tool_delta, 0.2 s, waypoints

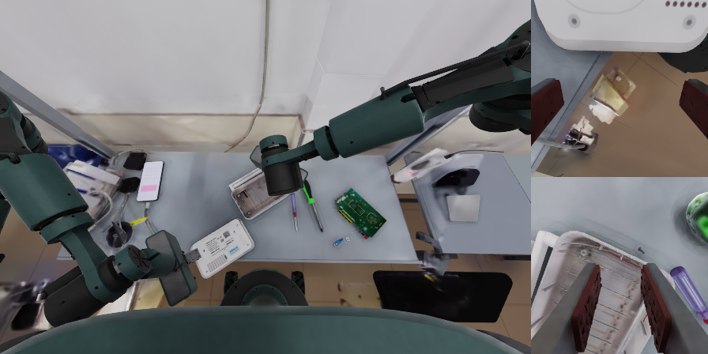R 52 547 245, 13 97 21, 84 1 -54, 23. L -225 573 -23, -11 99 -6, 55 1 -83, 70. Base. Head 0 66. Camera 626, 0 91 41, 100 0 0

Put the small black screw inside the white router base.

R505512516497484527501 L500500500500500500499 B500500502
